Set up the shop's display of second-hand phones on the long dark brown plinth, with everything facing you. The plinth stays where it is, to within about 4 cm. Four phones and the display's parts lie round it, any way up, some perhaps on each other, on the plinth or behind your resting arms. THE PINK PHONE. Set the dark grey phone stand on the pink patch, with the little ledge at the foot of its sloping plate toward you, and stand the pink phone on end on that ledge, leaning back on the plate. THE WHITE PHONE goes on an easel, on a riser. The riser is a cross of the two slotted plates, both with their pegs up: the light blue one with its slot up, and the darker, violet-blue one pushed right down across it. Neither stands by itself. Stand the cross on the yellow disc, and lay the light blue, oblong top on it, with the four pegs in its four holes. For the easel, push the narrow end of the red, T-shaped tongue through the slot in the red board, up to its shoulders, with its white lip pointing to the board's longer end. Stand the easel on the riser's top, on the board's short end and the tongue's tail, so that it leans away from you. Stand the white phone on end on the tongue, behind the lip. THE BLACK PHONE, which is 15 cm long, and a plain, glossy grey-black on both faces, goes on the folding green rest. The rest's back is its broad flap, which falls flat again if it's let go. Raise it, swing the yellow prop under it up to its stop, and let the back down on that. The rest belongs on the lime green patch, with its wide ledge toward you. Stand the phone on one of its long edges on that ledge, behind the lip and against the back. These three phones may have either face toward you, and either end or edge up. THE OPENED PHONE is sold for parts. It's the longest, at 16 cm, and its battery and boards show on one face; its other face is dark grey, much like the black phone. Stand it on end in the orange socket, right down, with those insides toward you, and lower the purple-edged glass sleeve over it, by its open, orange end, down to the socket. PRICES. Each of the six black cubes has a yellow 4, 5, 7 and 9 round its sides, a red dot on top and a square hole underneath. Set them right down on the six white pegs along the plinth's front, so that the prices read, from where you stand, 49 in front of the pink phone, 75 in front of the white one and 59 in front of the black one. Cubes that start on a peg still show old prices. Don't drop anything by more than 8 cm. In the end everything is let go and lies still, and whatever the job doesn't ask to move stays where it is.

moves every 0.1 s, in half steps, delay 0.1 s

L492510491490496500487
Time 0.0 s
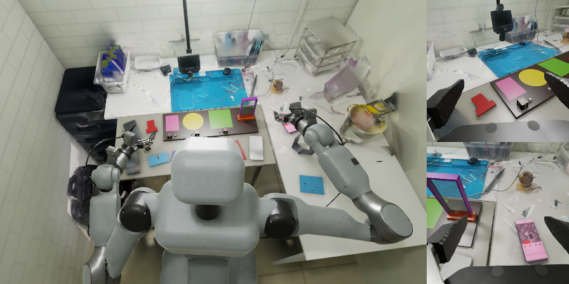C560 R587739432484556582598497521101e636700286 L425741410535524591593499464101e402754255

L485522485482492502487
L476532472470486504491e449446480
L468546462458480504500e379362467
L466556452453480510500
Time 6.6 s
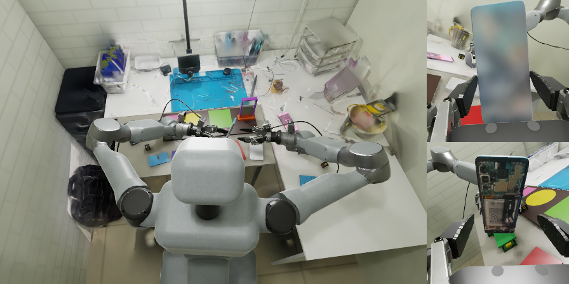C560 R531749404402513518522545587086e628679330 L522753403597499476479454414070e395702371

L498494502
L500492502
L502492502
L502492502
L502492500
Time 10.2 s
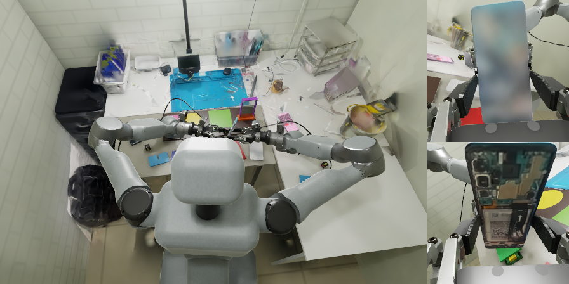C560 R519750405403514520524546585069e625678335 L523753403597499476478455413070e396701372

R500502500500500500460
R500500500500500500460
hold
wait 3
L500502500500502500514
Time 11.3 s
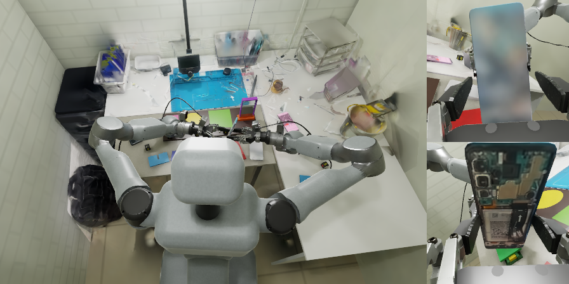C560 R519751405403514520524546585069e625678335 L523753403597499475477456413082e397701373

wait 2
R510500510501510496490
R522502520504520491490
R536498527505532485490 L478500504
R548496537506544480490 L461500508e493480497
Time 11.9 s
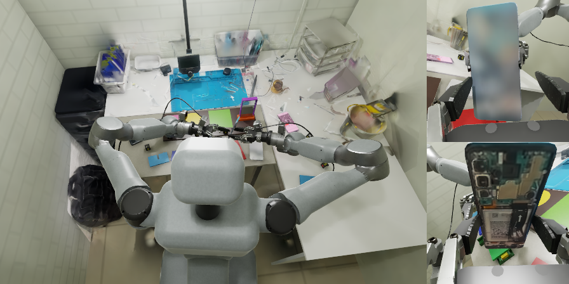C560 R523752409407519531536543583069e627678329 L522753403597499475477455413083e397700373

R550492535506548478490 L477500546511496514500e506452507
R548492533506548478490 L503496577522492528500
R546490536508548478490 L531478600532490534500
R548490537508548478490 L542478608535488540500
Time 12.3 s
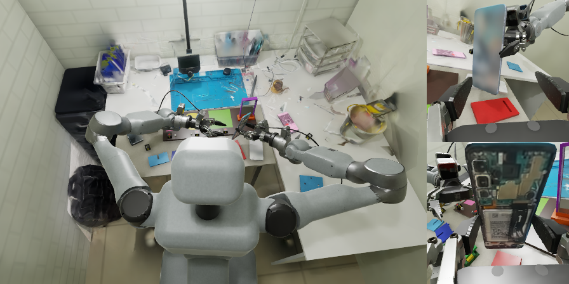C560 R536753419430532563571530564069e633677313 L520754414597514480487461409083e399692374

R546492536508548478490 L551474610535488540500
R546494536508548478490 L549476608535490540500
R541496532506544478490 L545480603532490538500
R539498533504544479490 L543478601532490536500
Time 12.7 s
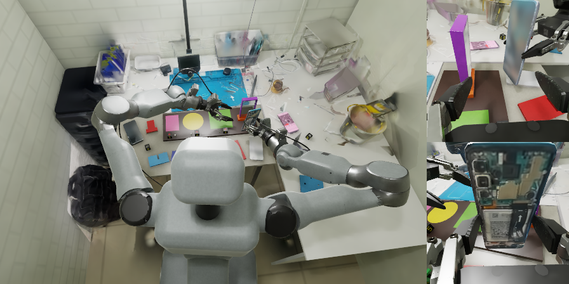C560 R549753428466538586594512532069e633675313 L530751436589545495503483402083e410676379

R528500525505532483490 L532482577524492528500
R511500516504520489490 L524484556518494519500
R508502509501512496490 L508496529510496510500e515494503
R494500501 L504496509e500504500
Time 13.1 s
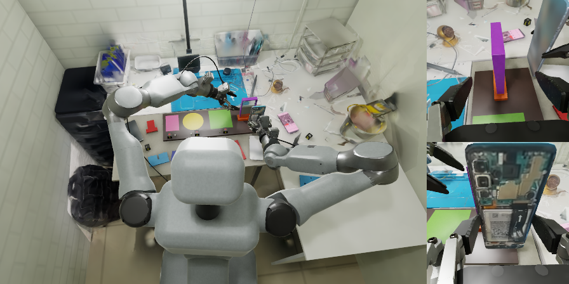C560 R556753434490538592599500511069e627671326 L536748450580560507510499400083e421668381

hold
hold
hold
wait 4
L510506500498500500460
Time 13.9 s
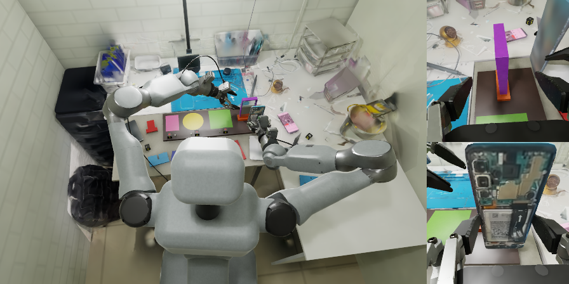C560 R556753434491538592600500510069e627671328 L536748450579561508510500401083e422668381

L519514502498500502460
L529518500500500500464
L529518502500500500483
L521514502500502500494
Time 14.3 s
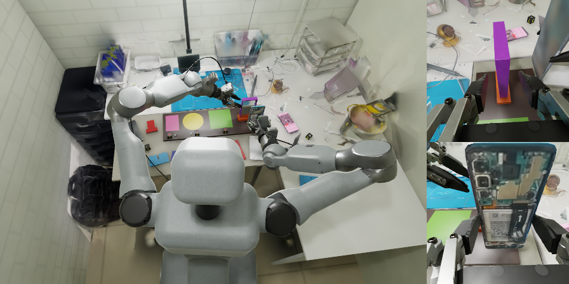C560 R556753434491538592599500510069e627671328 L540751451579561508510500401040e424670382

L517510503e507522507
L515508503e501524506
L517508503
L513506503
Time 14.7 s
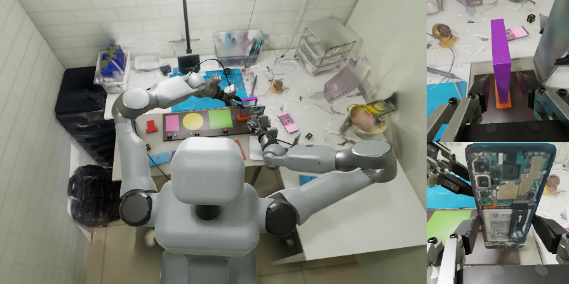C560 R556753434491538592599500510069e627671328 L543754451579561508510500400037e426674384

L515508501
L513508502
L511506502
L507502503
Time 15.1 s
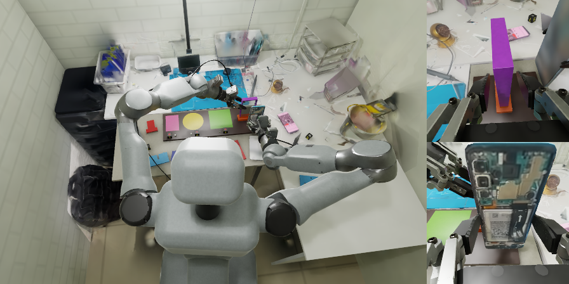C560 R556753434491538592599500510069e627671328 L545755451579561507510500400037e428675384

L504498501e494510501
Le494510501
hold
hold
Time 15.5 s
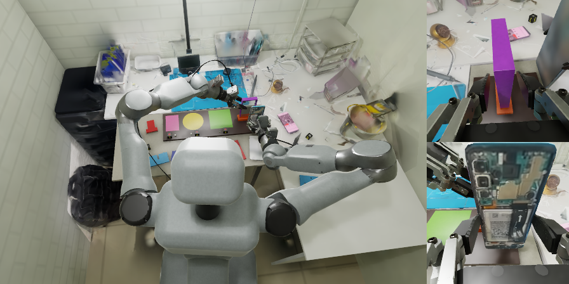C560 R556753434491538592599500510069e627671328 L546755451579561508510500400037e428677385

hold
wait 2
L500500500500500500464
L500500500500500500464
L500500500500500500476
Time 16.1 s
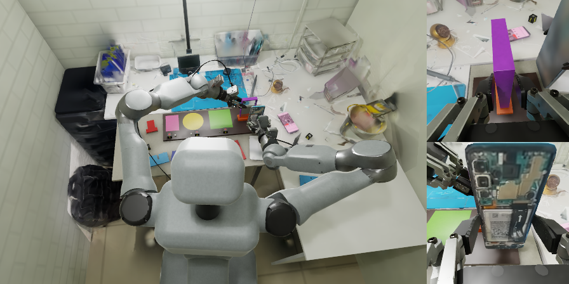C560 R556753434491538592599500510069e627671328 L546755451579561508510500400021e428677385

L500500500500500500483
L500500500500500500483
L500500500500500500483
L500478500
L500456500
R495500515 L489418508
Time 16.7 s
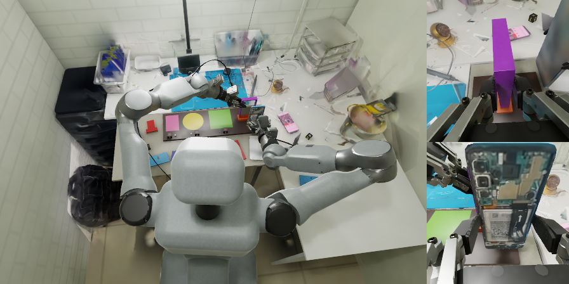C560 R556753434491538592599500510069e626670328 L546754451578562508510500400018e427675384

R490500531 L477396519
R483500559 L458384535e474466485
R479504576 L446382546e474470485
R476502584 L443384550
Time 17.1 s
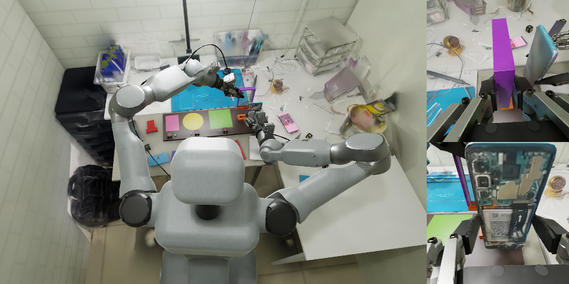C560 R552753441490539592599501510069e623670335 L540736454578562506509499400018e424668382

R478506584 L446390548
R488520551 L457414537
R500534520 L468436531
R505528503 L485466515
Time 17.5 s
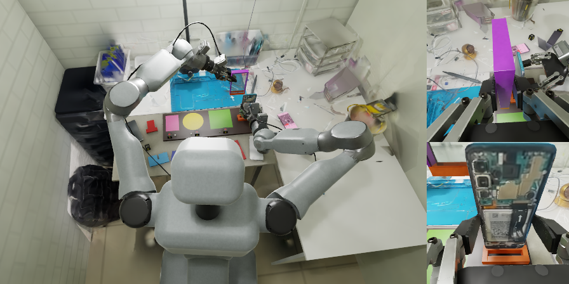C560 R548756454490538592599501510069e616671346 L530717462578562507509499400018e423663380

R504510501e506512499 L495484507
R504502501e507508494 L502496500
R506502501 L502496500
R504500501 L502496500
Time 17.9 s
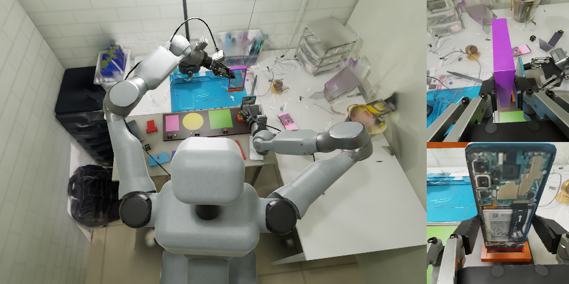C560 R548758454490538592599500510069e616673347 L528715463579561508510500401018e423662379

R505500503 L500496500
R504500501 L500496500
hold
hold
hold
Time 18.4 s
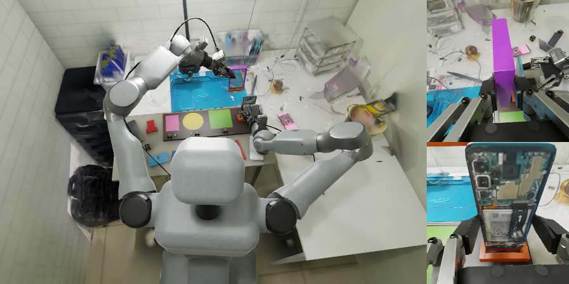C560 R549758454491538592599500510069e616673347 L529715463579561508510500400018e423662379

hold
R500506500
R498512500
R498514500
R500516500
R502516500e506520499
R502514500e507520496
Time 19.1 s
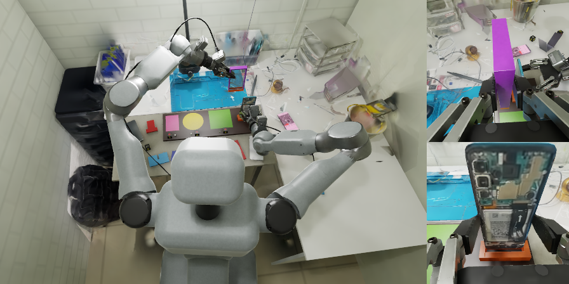C560 R548760454490538592599500510069e616674348 L529715463579561508510500400018e423662379

R502508500
hold
hold
hold
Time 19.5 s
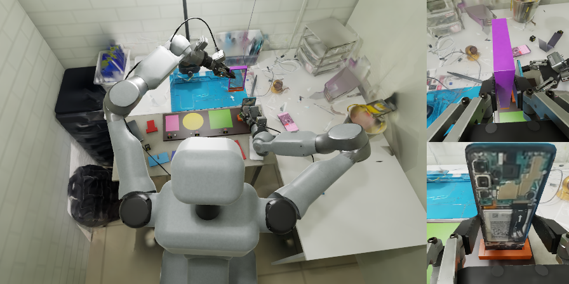C560 R548762454490538592599500510069e616677347 L529715463579561508510500400018e423662379

R500508500
R500514500
R500516500502500500490
R500516502
R502512500e504518501
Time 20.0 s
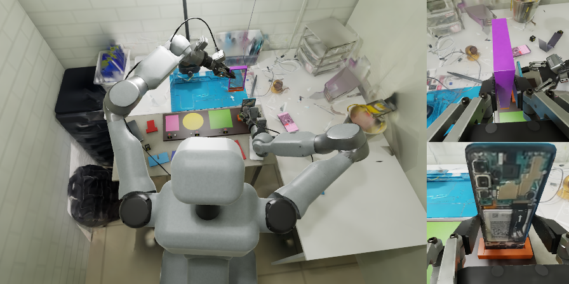C560 R548764454491537592599500510069e616678348 L529715463579561508510500400018e423662379

R500504500e505514497
hold
hold
hold
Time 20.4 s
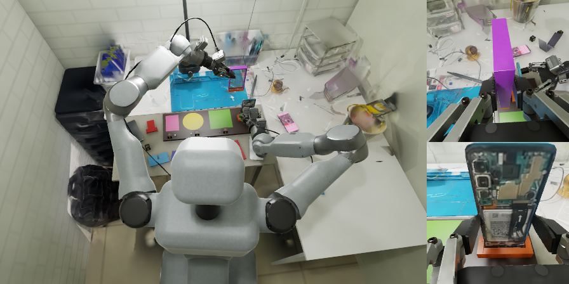C560 R548764454491537592599500510069e617680348 L529715463579561508510500400018e423662379

hold
R500502500502500500519
R500500500502500500519
R500502498500500500516
R500502498500500500505
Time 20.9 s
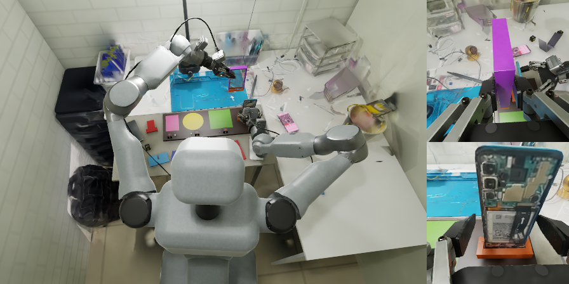C560 R548764454491537593599500510084e617680348 L529715463579561508510500400018e423662379

hold
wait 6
R501496485 L520502488
R504490469 L542504477500500502490
R505480454 L574508454499502504490
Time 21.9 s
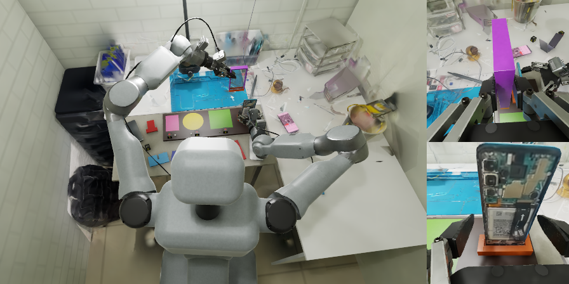C560 R549764452491537593599499510086e617680347 L530715463578562509511500401018e423662379

R505474444 L594508442499502506490
R503456446e535492444 L585508444499502506490
R503442453e538490435 L565506456
R500440469 L531504479
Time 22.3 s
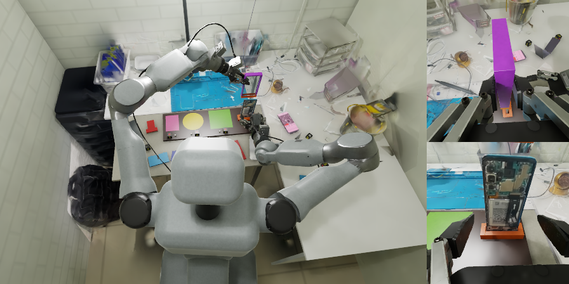C560 R550759442491537592600499510086e623678339 L546716454576564508511500401018e428659379

R498450480 L510504490
R500472492
R500490498
hold
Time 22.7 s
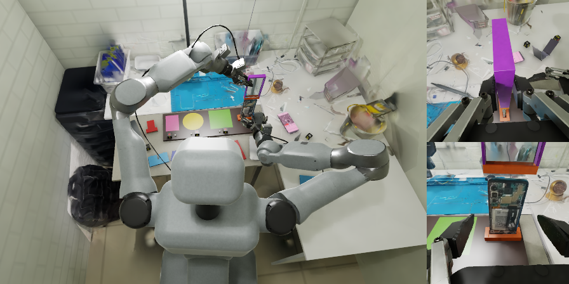C560 R550751438490536593599500510086e626676332 L549716452576564508510500401018e429659379

hold
L500506500
L498512502
L498512502
L498514502
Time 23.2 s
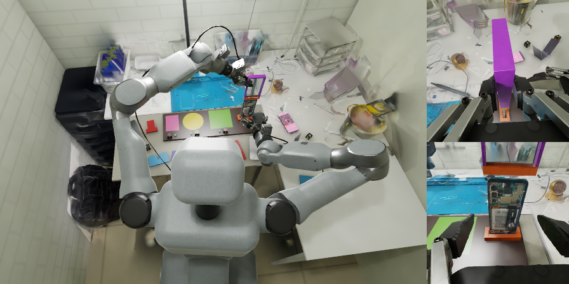C560 R550751438491536593599500510086e626676332 L549717452576564508510500401018e429659380

L498516502
L498514500
L500514500
L500514500
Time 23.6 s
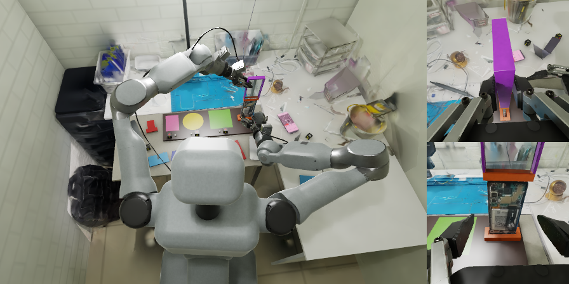C560 R550751438491536593599500510086e626676332 L549719452576564508511500401018e429660380

L500514500
L500508500
L500504500e495510503
Le495510503
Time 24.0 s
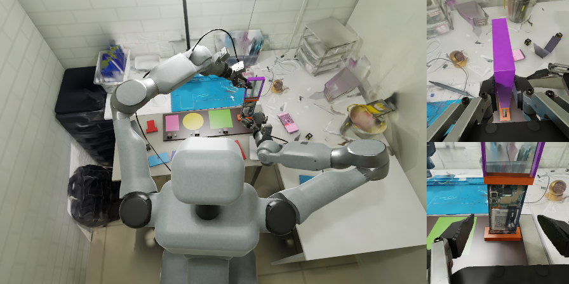C560 R550751438491536593599500510086e626676332 L548721452576565508510500401018e429661380

hold
hold
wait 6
L498528500
L496556499502500498490
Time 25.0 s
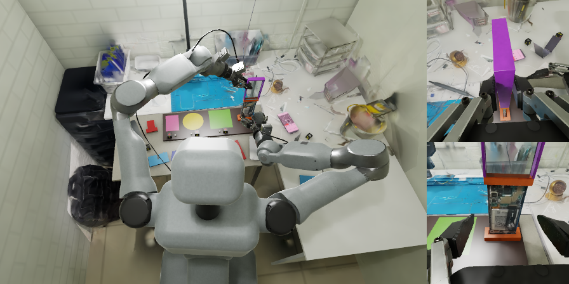C560 R550751438491536593599500510086e626676332 L549721452576564508510500401018e428662381

L493574495
L491574496
L495568497500500498490
L494570499e487548509
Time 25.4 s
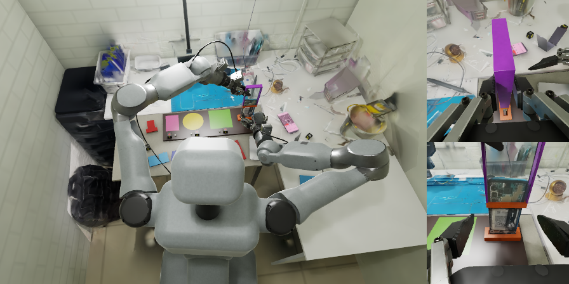C560 R550751438491536593599500510086e626676332 L548734452577563509510501401018e427668382

L493566497e487546509
L497552496
L498538498499500496490
L496524499
